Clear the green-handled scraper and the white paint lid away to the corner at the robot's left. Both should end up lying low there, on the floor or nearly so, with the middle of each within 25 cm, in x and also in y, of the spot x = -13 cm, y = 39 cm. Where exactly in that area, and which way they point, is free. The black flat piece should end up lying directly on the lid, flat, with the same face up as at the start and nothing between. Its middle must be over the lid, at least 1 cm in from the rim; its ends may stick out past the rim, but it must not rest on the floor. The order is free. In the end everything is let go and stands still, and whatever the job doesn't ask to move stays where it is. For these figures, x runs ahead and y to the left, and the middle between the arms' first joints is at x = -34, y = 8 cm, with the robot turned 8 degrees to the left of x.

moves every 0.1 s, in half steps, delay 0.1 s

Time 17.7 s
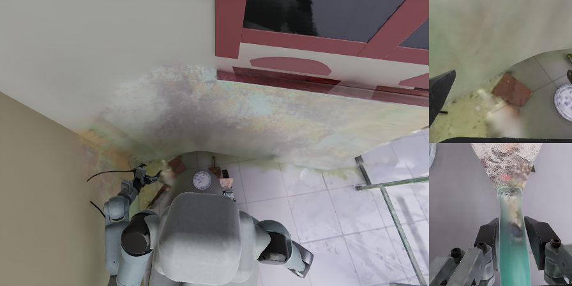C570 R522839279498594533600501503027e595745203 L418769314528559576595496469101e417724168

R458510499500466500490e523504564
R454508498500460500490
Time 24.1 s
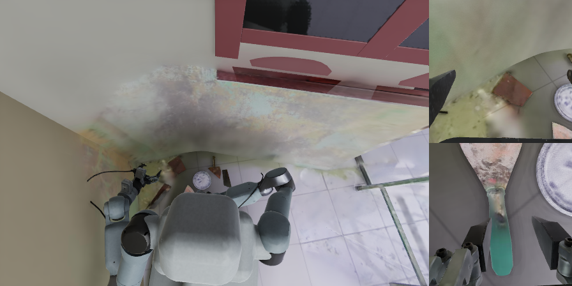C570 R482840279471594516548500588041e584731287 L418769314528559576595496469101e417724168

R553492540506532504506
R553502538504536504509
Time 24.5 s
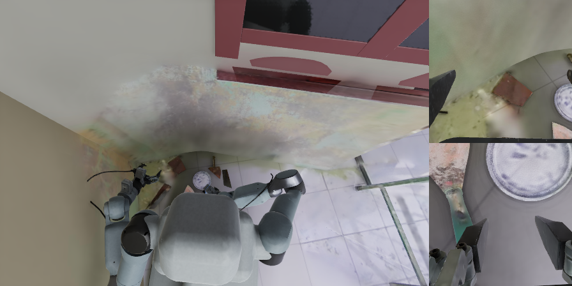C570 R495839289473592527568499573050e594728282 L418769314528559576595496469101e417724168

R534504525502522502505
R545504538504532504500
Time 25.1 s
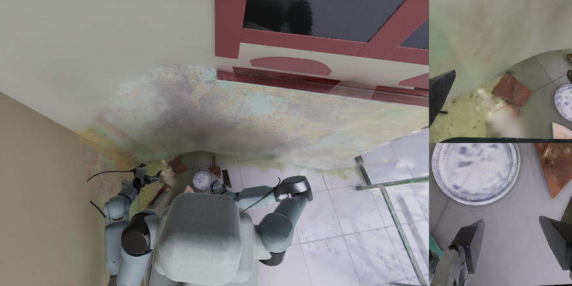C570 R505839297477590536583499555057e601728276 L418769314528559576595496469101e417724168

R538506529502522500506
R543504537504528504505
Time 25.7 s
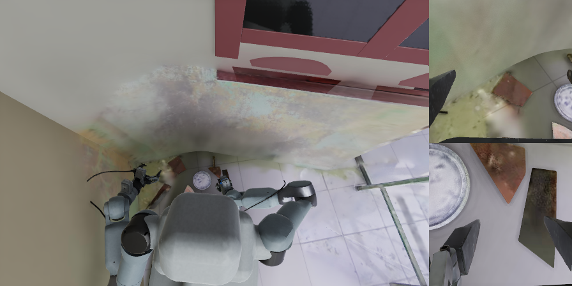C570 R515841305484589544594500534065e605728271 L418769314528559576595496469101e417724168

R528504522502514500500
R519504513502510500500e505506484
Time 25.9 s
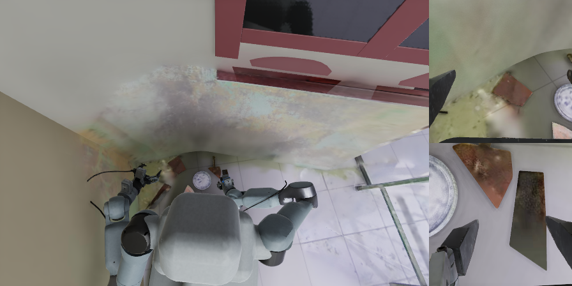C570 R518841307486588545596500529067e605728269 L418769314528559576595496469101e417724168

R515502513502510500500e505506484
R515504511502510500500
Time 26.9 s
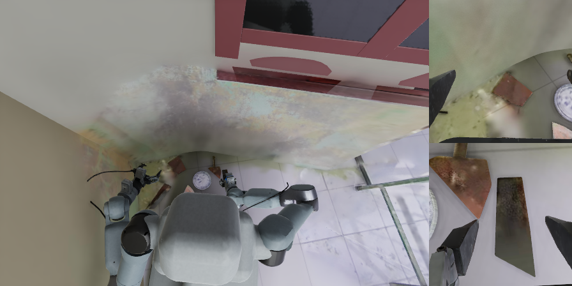C570 R523842311491588547598500519067e606729267 L418769314528559576595496469101e417724168

R504500504
hold
hold
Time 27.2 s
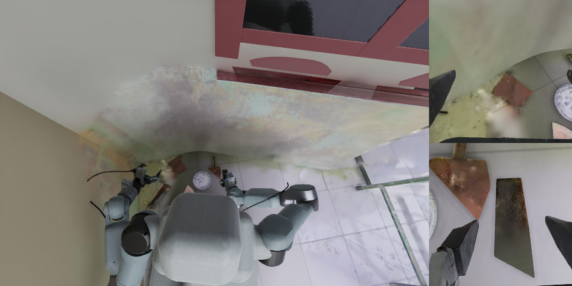C570 R524842311491587548598500518067e606729267 L418769314528559576595496469101e417724168

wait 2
R500528496
R503556492
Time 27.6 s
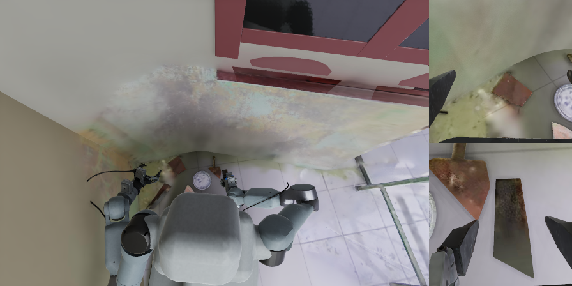C570 R524842312491587548598500518067e606729267 L418769314528559576595496469101e417724168

R503562490
R505556490
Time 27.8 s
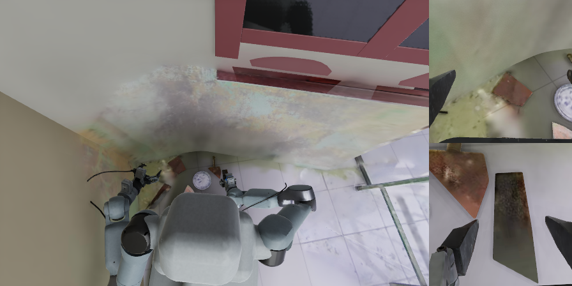C570 R524850311491588547598501518067e604732266 L418769314528559576595496469101e417724168

R500542496
R500532496
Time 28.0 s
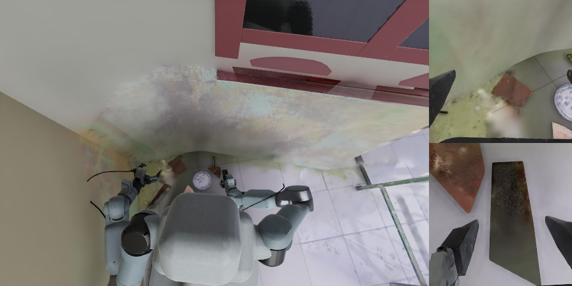C570 R524853311491588547598500518067e602733266 L418769314528559576595496469101e417724168

R500516498502500500494
R498506496502500500494
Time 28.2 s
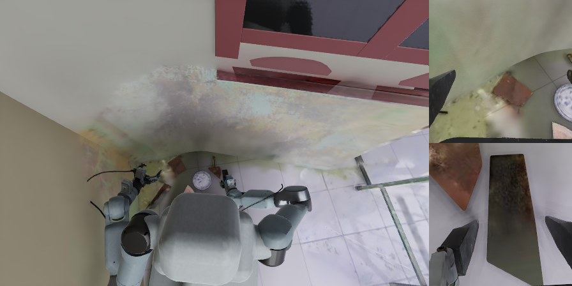C570 R524856311491587548598500518066e601735266 L418769314528559576595496469101e417724168

R496502494500500500488
R496502496500500500488
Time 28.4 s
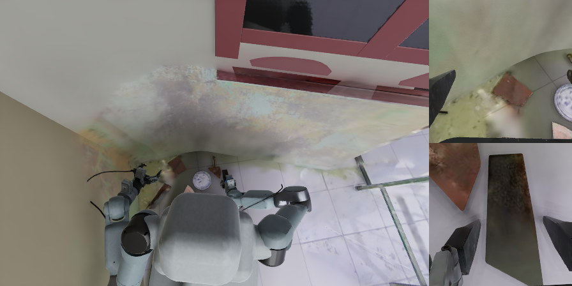C570 R524856311491587548598500518062e601735265 L418769314528559576595496469101e417724168

R498502496500500500488
R502502496498500500488
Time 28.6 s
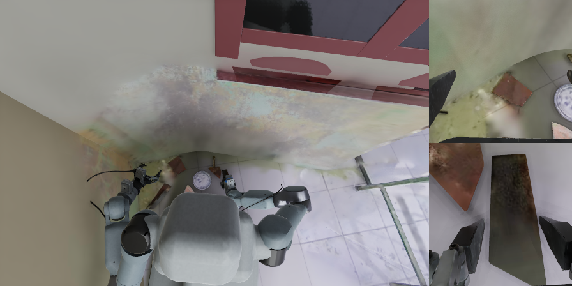C570 R523856311490587548598501518052e601735266 L418769314528559576595496469101e417724168

R504502496498500500488
R504502496498500500488
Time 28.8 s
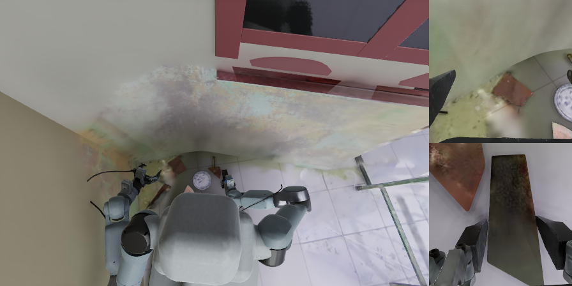C570 R523856311490587548598501518048e601735266 L418769314528559576595496469101e417724168

R504504496500500500488
R504502496500500500494
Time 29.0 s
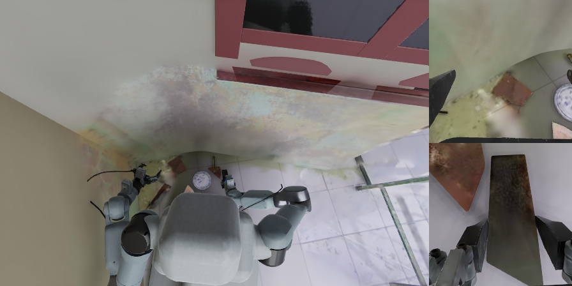C570 R523856311490587548598501518047e601735266 L418769314528559576595496469101e417724168

R504502496500500498494
R504478496498500498494
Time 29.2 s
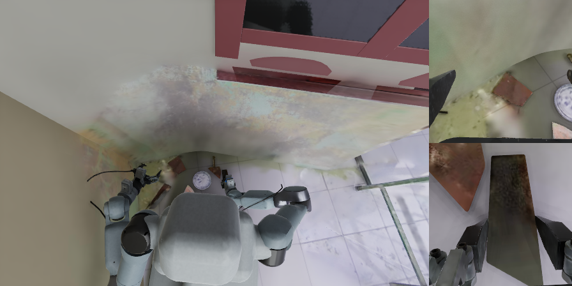C570 R524856311490587548598501518047e601735265 L418769314528559576595496469101e417724168

R500450496498500500504
R492430503
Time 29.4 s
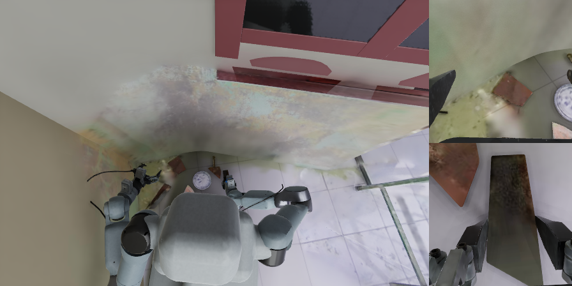C570 R526852309493588547598499517047e603733265 L418769314528559576595496469101e417724168

R484426505e527478490
R486452505e517490489
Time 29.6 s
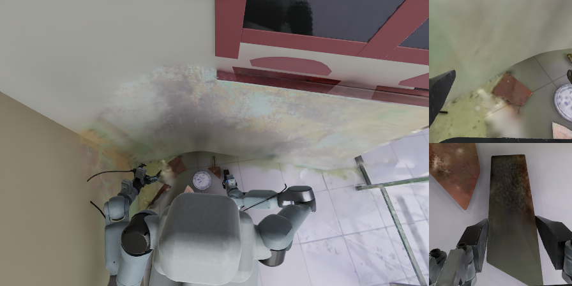C570 R526846309492588547598499517047e606731265 L418769314528559576595496469101e417724168

R485478507
R488492503
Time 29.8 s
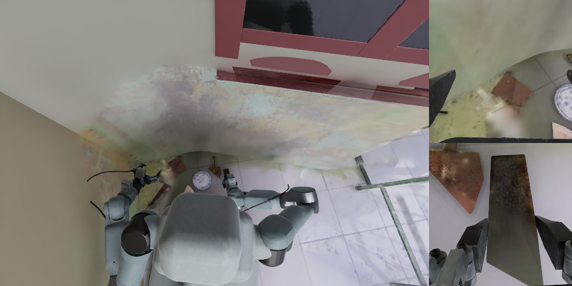C570 R525844310492588547598500517047e607730264 L418769314528559576595496469101e417724168

R490494505
R490494505
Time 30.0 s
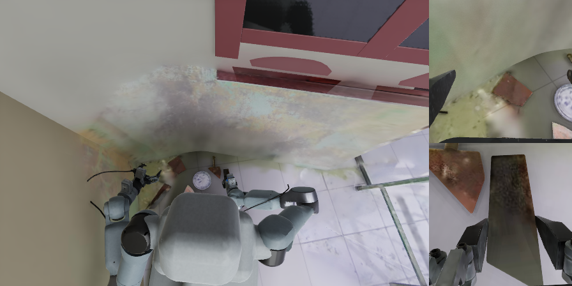C570 R525844309492588547598500517047e607730264 L418769314528559576595496469101e417724168

R492492505
R492494503
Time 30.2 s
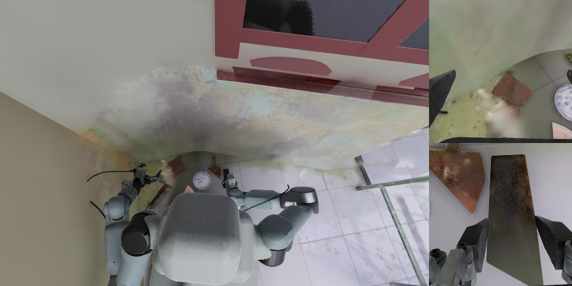C570 R525844310491588547598500517047e607730264 L418769314528559576595496469101e417724168

R496496502
hold
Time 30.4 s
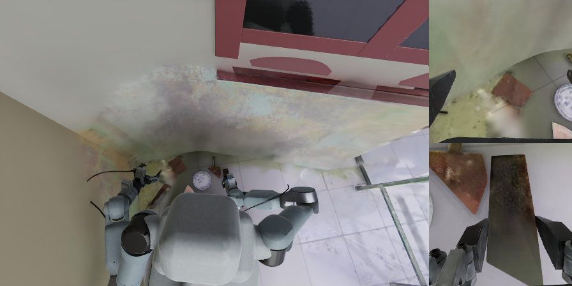C570 R524843310491588547598501518047e607730264 L418769314528559576595496469101e417724168

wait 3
R484500501500494500500e494506500
R444502502502482502500e482520501
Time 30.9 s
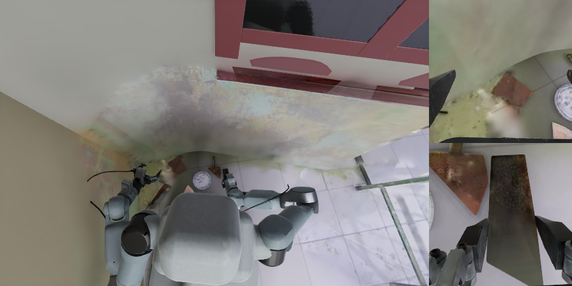C570 R524843310491587548598501518047e606730264 L418769314528559576595496469101e417724168

R394504496502466504500e464538499
R365506488500456504500e450550494
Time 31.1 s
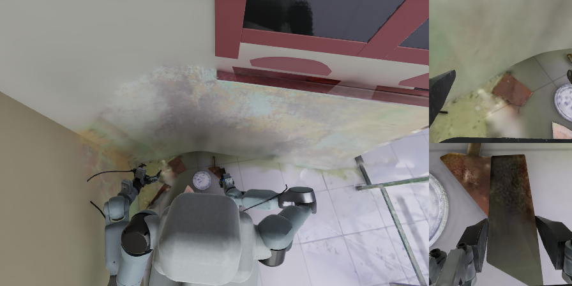C570 R516843310485587547596501528047e604733264 L418769314528559576595496469101e417724168

R357506481500454502500e441556489
R367508478500458498500e437556485
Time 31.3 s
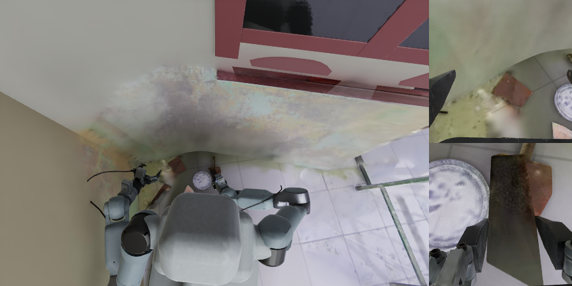C570 R501843309476586544590502544047e599738263 L418769314528559576595496469101e417724168

R390510473498464496500e439550483
R420508476498474496500e453538484
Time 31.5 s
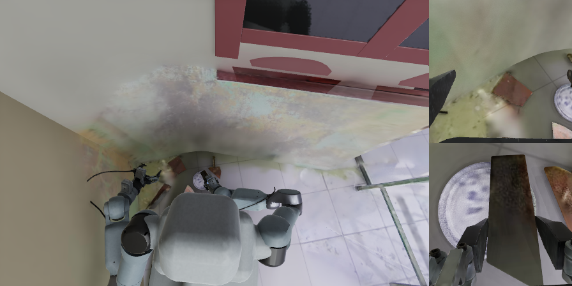C570 R487843306470586540582501557047e593743262 L418769314528559576595496469101e417724168

R455506485498484498500e471522488
R485506493498494498500e488510493
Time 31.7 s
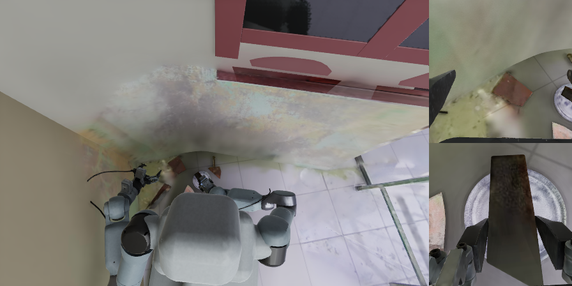C570 R480843304468587538577501564047e588747261 L418769314528559576595496469101e417724168

R502506500
R502504498
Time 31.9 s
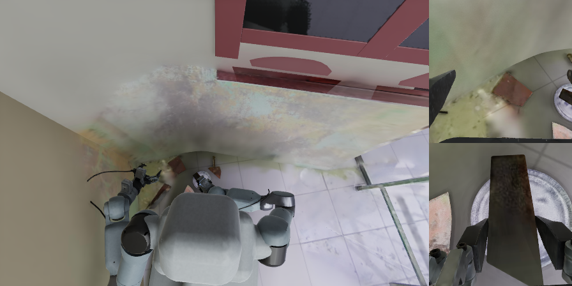C570 R479844304468587537576500565047e587747260 L418769314528559576595496469101e417724168

R500504496
R500504498
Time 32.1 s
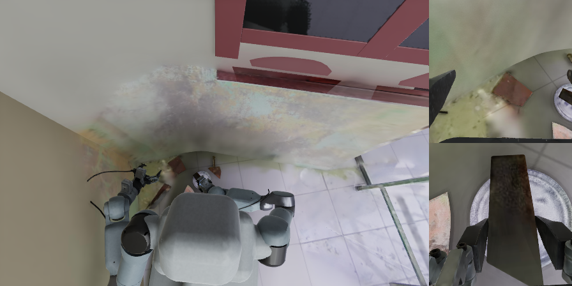C570 R479844304468587537576500565047e587747260 L418769314528559576595496469101e417724168

hold
hold
